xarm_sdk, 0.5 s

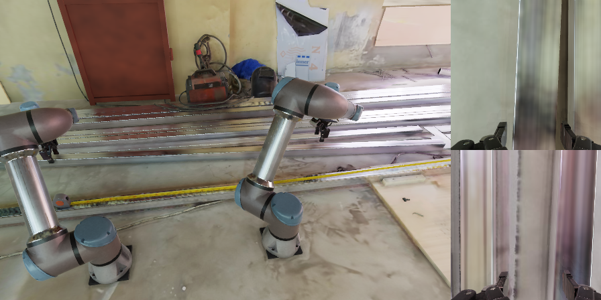R 571 -728 74, 0 0 -100, -100 4 0, 67. L 643 714 47, 0 0 -100, 100 -4 0, 66. Camera -620 -10 1003, 77 -12 -62, -15 -99 0
right.set_servo_cartesian([571.4, -728.4, 74.3, -179.9, 0.2, -92.3])
right.set_gripper_position(646)
left.set_servo_cartesian([643.0, 714.4, 46.9, 180.0, -0.1, 87.5])
left.set_gripper_position(642)

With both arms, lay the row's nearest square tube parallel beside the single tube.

right.set_servo_cartesian([548.6, -728.6, 78.2, -179.7, 0.0, -93.0])
right.set_gripper_position(637)
left.set_servo_cartesian([642.9, 714.4, 46.7, 180.0, -0.1, 87.0])
